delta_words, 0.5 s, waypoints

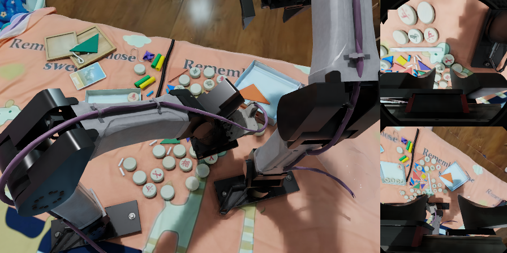R 156 397 449, -9 89 45, 98 -1 22, 87. L 46 658 266, 34 93 14, 27 5 -96, 40. Camera 716, 0 90 44, 100 0 0

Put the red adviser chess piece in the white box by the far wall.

R right 0 L right 17 down 5 near 11 tipnear 2 ccw 1 tipright 1 close 1
